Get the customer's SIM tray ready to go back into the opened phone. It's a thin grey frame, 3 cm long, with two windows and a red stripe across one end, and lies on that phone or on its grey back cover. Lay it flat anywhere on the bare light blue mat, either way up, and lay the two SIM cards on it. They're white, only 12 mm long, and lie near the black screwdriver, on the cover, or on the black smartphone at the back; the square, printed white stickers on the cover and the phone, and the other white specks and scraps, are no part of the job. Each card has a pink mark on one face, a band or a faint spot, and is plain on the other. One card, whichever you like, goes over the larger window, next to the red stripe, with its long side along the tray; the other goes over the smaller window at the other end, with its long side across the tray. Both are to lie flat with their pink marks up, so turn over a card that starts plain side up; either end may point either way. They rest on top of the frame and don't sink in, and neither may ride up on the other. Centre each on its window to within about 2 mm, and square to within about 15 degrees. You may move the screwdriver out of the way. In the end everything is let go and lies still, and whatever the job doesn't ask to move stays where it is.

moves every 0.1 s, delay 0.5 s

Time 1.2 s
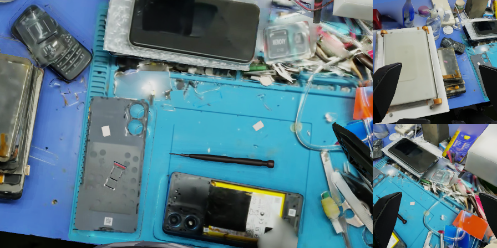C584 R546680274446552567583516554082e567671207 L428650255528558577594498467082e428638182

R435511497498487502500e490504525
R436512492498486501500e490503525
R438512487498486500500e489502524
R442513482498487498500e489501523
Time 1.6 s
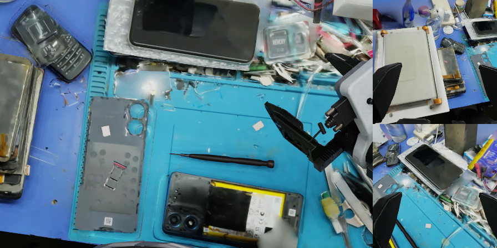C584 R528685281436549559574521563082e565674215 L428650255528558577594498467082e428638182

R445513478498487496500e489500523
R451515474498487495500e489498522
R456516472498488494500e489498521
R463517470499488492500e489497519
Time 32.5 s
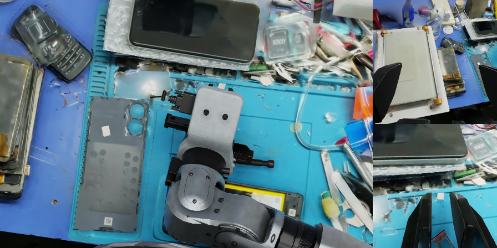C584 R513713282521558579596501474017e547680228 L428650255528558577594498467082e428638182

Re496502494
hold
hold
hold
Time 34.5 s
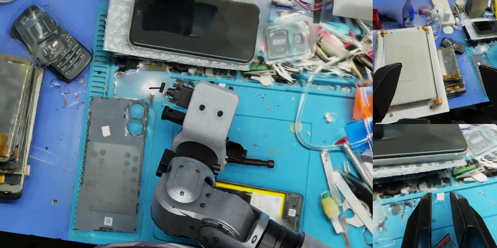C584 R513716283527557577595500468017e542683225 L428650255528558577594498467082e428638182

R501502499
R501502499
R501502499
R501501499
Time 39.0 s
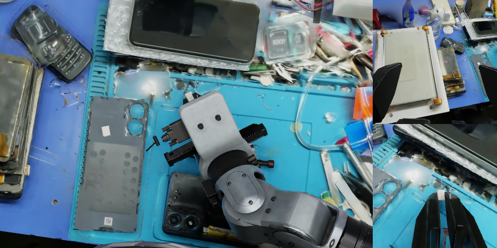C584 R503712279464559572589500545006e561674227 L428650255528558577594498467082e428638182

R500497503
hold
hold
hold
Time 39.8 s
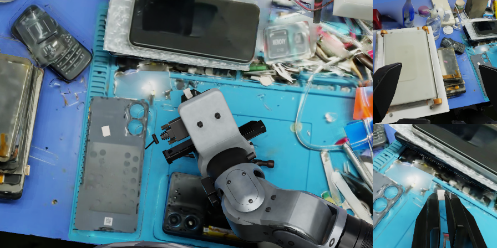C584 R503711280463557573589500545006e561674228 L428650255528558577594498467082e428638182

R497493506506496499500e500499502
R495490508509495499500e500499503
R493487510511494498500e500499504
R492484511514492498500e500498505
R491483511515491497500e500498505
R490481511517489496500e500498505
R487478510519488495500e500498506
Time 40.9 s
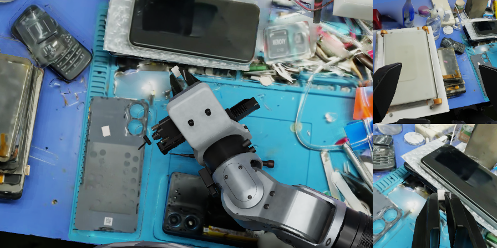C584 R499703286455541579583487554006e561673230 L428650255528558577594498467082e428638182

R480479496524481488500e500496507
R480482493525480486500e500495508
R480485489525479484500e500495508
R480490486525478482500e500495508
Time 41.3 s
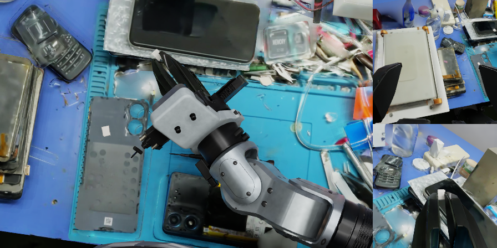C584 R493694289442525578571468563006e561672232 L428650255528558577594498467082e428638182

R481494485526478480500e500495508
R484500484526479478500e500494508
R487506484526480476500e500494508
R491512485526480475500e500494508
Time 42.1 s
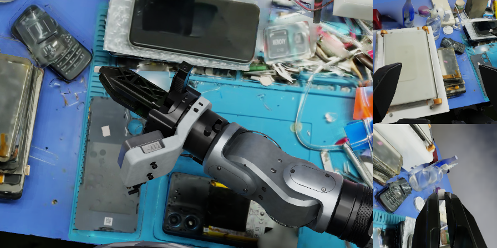C584 R479683281414513549517416551006e561668238 L428650255528558577594498467082e428638182

R512525505526489470500e500493507
R515524509526491470500e499494507
R518523514526493470500e499494507
R520520519526495471500e499494506
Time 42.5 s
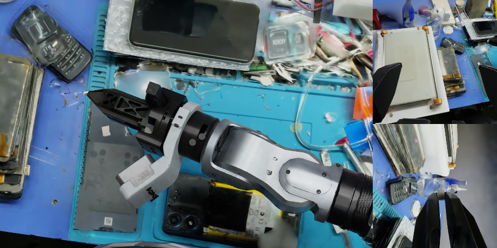C584 R476688276410528535479405522006e561666241 L428650255528558577594498467082e428638182

R522516522525496472500e499494506
R524512525524498473500e500494506
R524508527524499475500e500494505
R524504527523500477500e500494505
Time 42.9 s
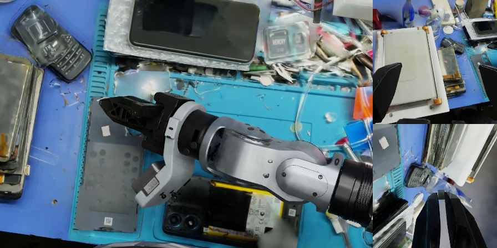C584 R480697277421550534442420484006e561663244 L428650255528558577594498467082e428638182

R523501527522501479500e500494504
R522498526520501481500e500495504
R520496525519501483500e500496504
R518494523517502485500e500496503
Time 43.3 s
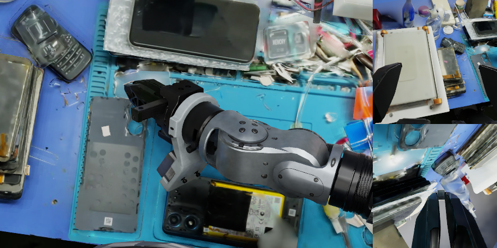C584 R486701283434561545425446463006e560662245 L428650255528558577594498467082e428638182

R515493521515502488500e500496503
R513493517512502491500e500497502
R510494514509502493500e500497502
R508495511506502495500e500498501
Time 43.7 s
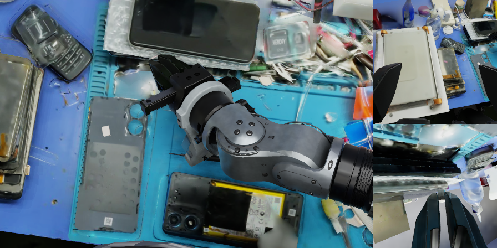C584 R493702290449562560416476452006e560660247 L428650255528558577594498467082e428638182

R505496508504502498500e500498501
R503497506
R502497506
R502497506
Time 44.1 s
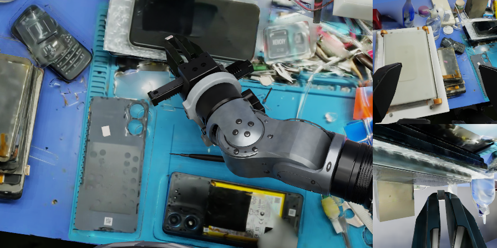C584 R498700296457557570413496450006e560659248 L428650255528558577594498467082e428638182

R502497506
R502497504
R501498503
R500498502
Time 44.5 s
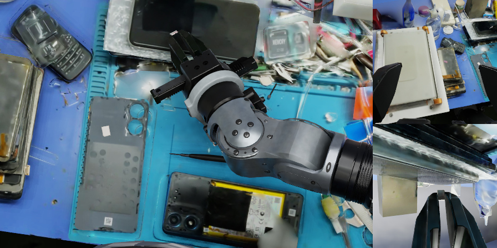C584 R498700296459557571413499451006e560659248 L428650255528558577594498467082e428638182

hold
hold
hold
hold
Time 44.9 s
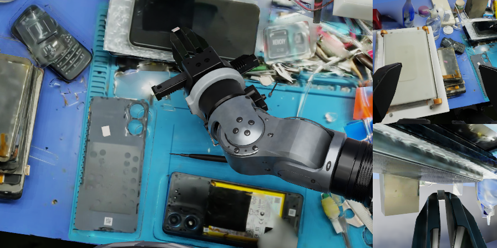C584 R499699298460556572413500451006e560659248 L428650255528558577594498467082e428638182

R500502500
R500504499
R500505499
R500506498e499495504
R501507498e499494505
R502509497
R503510497
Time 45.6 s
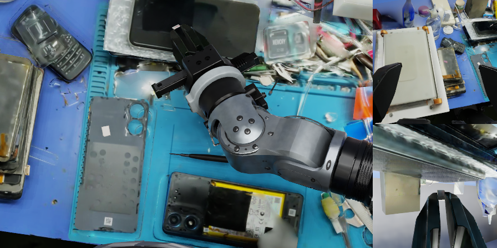C584 R499699298460556573412500452006e560658248 L428650255528558577594498467082e428638182

R502507499
R501508498
R501508498e498496504
R501508498e497495505
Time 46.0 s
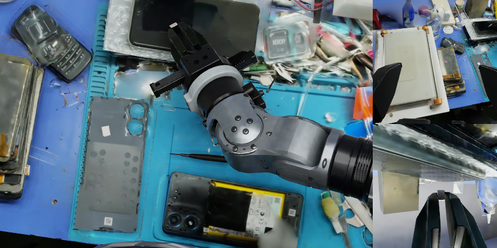C584 R498700298459554573413500451006e559658249 L428650255528558577594498467082e428638182

R501509497
R503508497
R501505498
R502504498
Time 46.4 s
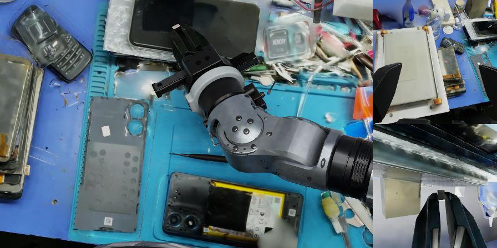C584 R499701299460555573412500452006e559658249 L428650255528558577594498467082e428638182

R502503498
R502503498
R502503498
R501503498
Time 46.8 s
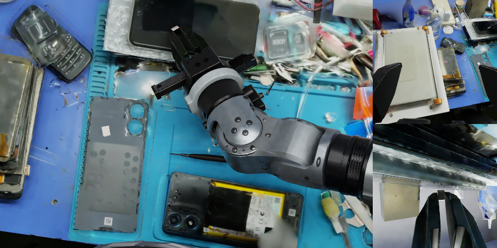C584 R499702298459555573412500452006e558657251 L428650255528558577594498467082e428638182

R501502499
hold
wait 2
R500501500499500499513
R500500500500500499513
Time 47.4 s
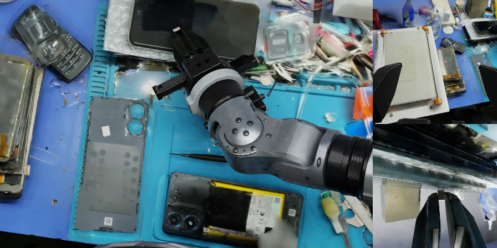C584 R499703298460555573412500452006e558657251 L428650255528558577594498467082e428638182

R500500500500500499509
hold
hold
hold
hold
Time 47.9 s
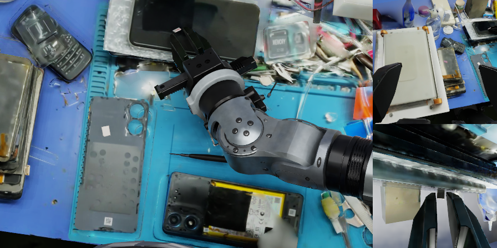C584 R499703298460556573412500452014e558657250 L428650255528558577594498467082e428638182

R499497500
R499495500
R500487500501497498500
R501480500503495495500
R501485500502496496500
R499494498e500491504
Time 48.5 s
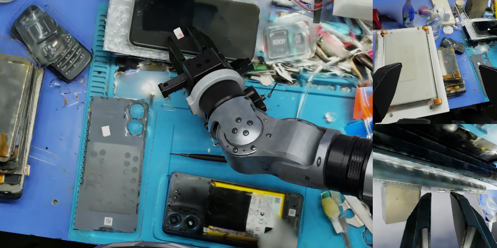C584 R499703298460556573412500452018e558656251 L428650255528558577594498467082e428638182

Re499495503
hold
R502501500
hold
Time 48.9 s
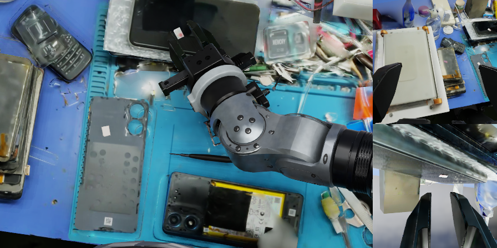C584 R499698298459556572415505448018e559653252 L428650255528558577594498467082e428638182

hold
hold
hold
R500501500e500500500
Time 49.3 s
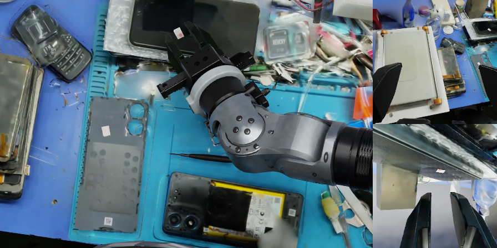C584 R499698298459556572415505447018e559651253 L428650255528558577594498467082e428638182

R498501499499500502500e500500500
R497501498497500503500e500501500
R495501498494501506500e499501500
R493501497492502508500e499502500
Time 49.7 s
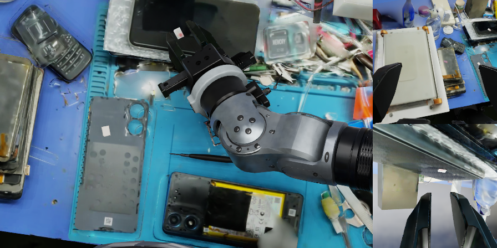C584 R499698298459556572415505448018e559651253 L428650255528558577594498467082e428638182

R491501496490503510500e499502500
R489500496489503512500e498503500
R487499496487504515500e498503500
R486497496486505517500e498503500
R485495496485505519500e498503500
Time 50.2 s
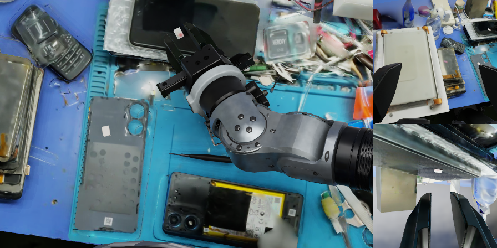C584 R498698297457557570414499448018e559651253 L428650255528558577594498467082e428638182

R484493497484506520500e498504500
R483491498483507522500e498504500
R482488499483508524500e497505500
R483485502483509526500e498504499
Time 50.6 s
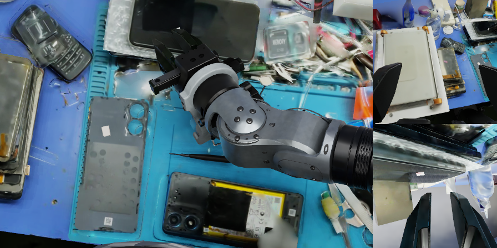C584 R494698296451560564414480453018e559652253 L428650255528558577594498467082e428638182

R484483504482510527500e498505499
R486481507482511528500e498504499
R488479509482513529500e498504499
R491478513482514530500e498504499
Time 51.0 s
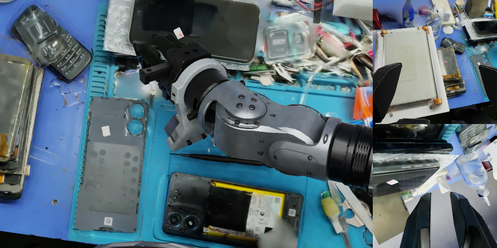C584 R489696294442559556419452466018e558653253 L428650255528558577594498467082e428638182

R494478515482516530500e498505499
R498478518482517530500e497505499
R501479520482518530500e497505499
R505482521482519529500e497505499
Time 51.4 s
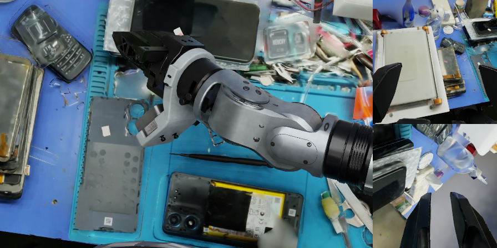C584 R483689296430549552439421491018e557654252 L428650255528558577594498467082e428638182

R509485522482520528500e497505499
R512488522482521528500e497505499
R515492522482522527500e497505499
R516497520481522525500e497505499
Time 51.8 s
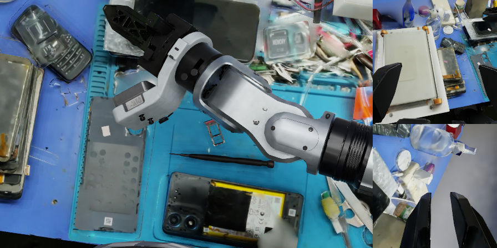C584 R482683300426537556466407515018e557656252 L428650255528558577594498467082e428638182

R518502518480522523500e497504499
R519506515480522522500e497504499
R520510512480522520500e498505499
R519513509480521518500e497505498
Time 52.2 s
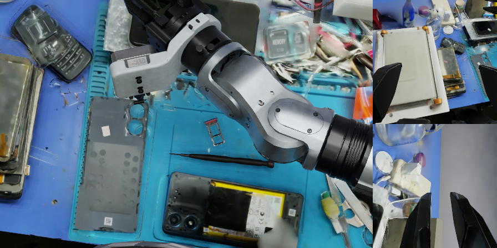C584 R485679307431527567503408540019e556657252 L428650255528558577594498467082e428638182

R518515505479520516500e497505499
R516517501479519515500e498504499
R514519497479518514500e498504499
R511520494480516513500e498504498
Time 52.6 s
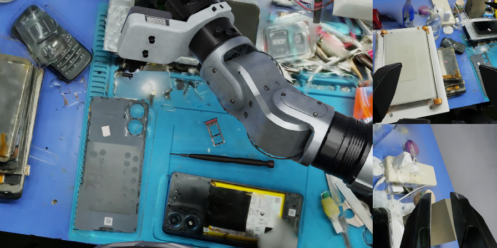C584 R491681313443527578538425554019e555659251 L428650255528558577594498467082e428638182

R509520491480514511500e498505498
R507519488480513510500e498504498
R505517486481512509500e498504499
R502516484481510508500e498503499
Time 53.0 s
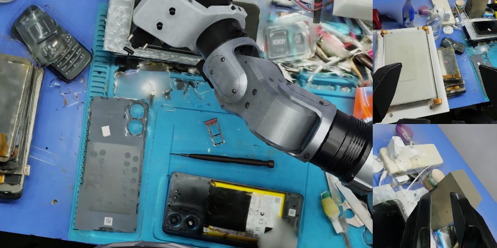C584 R497687314456538582563449558019e554660251 L428650255528558577594498467082e428638182

R500515483482508507500e498503499
R499513483483507507500e498503499
R499511483485506506500e499503498
R497509484486505506500e499503498
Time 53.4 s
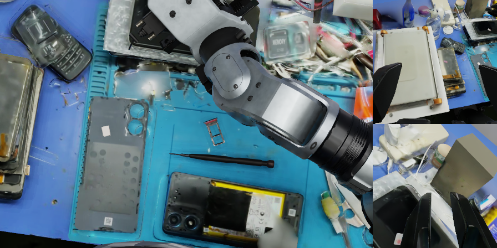C584 R501694310465552578578470555019e554662250 L428650255528558577594498467082e428638182

R497508485488504505500e498503499
R496506486489503504500e499503499
R497505488491502504500e499502499
R496503490492501503500e499502499
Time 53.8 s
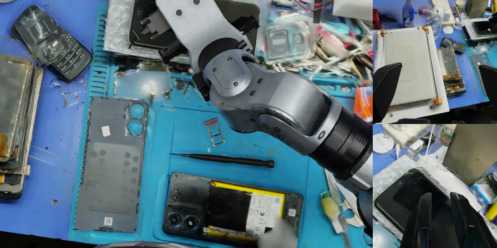C584 R501699304467565569585488552019e553663250 L428650255528558577594498467082e428638182

R498502492495501503500e499502499
R498502495496501502500e500501499
R499501497e500501500
R498499499
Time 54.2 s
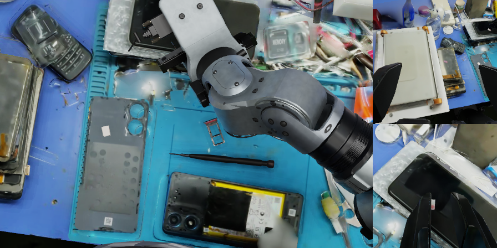C584 R500701299467573560587500549019e553663249 L428650255528558577594498467082e428638182

R498499500
hold
hold
hold
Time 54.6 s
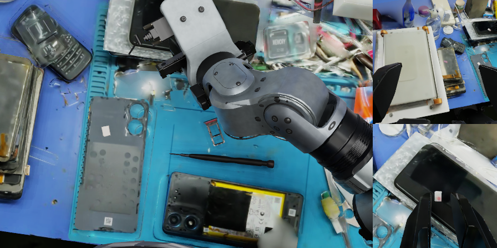C584 R500702297466575556588504548019e553664249 L428650255528558577594498467082e428638182

hold
R500501500
R500502500
R500504500501501500500
R501505500
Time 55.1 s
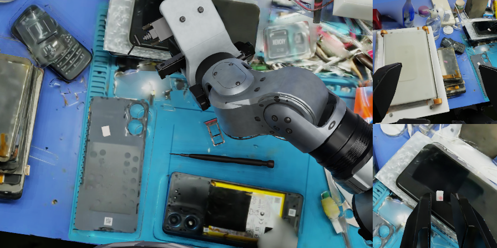C584 R500702297466575556588504548019e553664249 L428650255528558577594498467082e428638182

R501506500
R501506499
R500506499
R500506499
R500506499
R501506499500501499500
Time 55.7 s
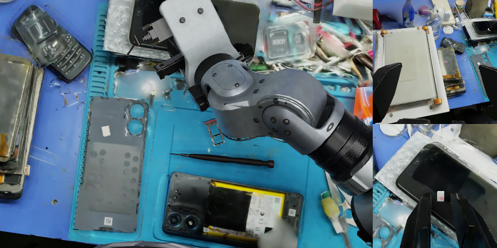C584 R500703297466575557588505547019e552664249 L428650255528558577594498467082e428638182

R501506499
R500506499
R501505500
R501504500
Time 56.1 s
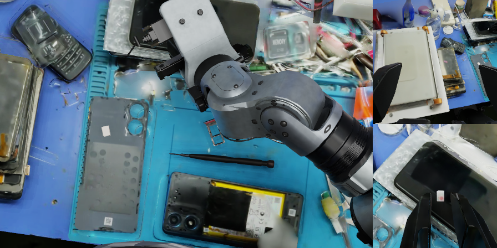C584 R500704297466575557588505547019e552665248 L428650255528558577594498467082e428638182

R501503499
R501502499
R501502498
R501502498
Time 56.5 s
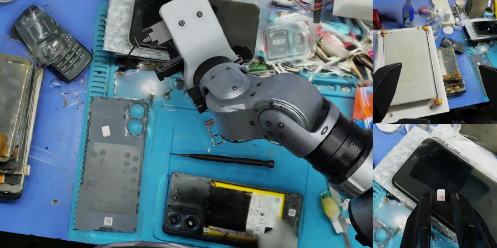C584 R500706297467575557589504546019e552665248 L428650255528558577594498467082e428638182

R501502499
R500502499
R501502499
R501502499
R501502499499500500487
R501502499499500500487
R501502499499500500494
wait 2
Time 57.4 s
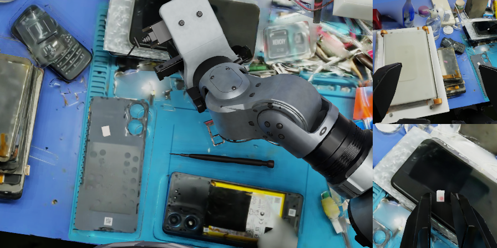C584 R500706297467575558589504546019e552666248 L428650255528558577594498467082e428638182

hold
R500497499
R501493499
R500486499500496500500
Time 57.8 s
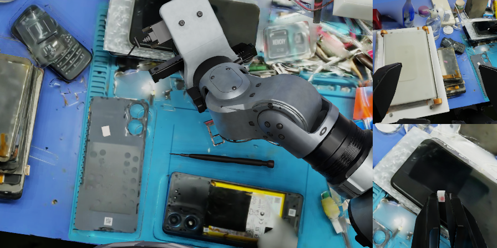C584 R500706297467574558589504546007e552665248 L428650255528558577594498467082e428638182

R499480500501492500500
R496477503502485501500
R494477503502480502500
R496483502502478501500
R497487502502477501500
R496491502502485501500
R497493504503493501500
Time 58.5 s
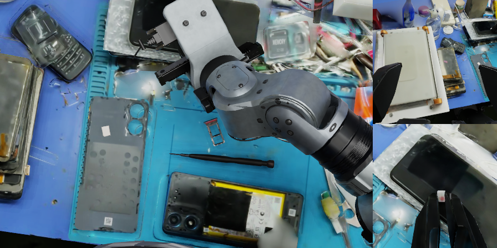C584 R501704296465577554586503551007e554663249 L428650255528558577594498467082e428638182

R495493504503498502500
R496492506503500502500
R497492506503500502500
R496491506503500502500
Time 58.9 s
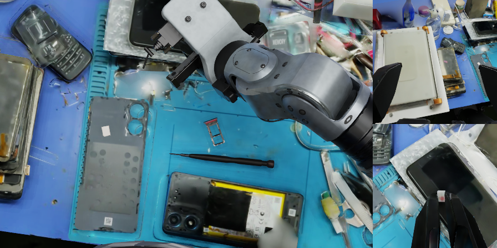C584 R501700295452577543570504571007e557657252 L428650255528558577594498467082e428638182

R497492505503500502500
R498494504
R499496502
R499498501
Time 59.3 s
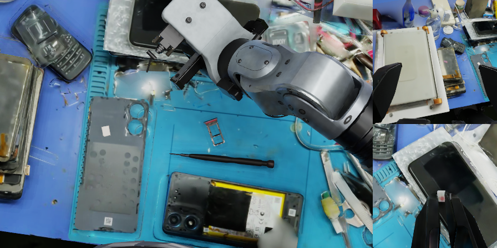C584 R501700295451577541568504574007e557656252 L428650255528558577594498467082e428638182

hold
hold
hold
Re500500500
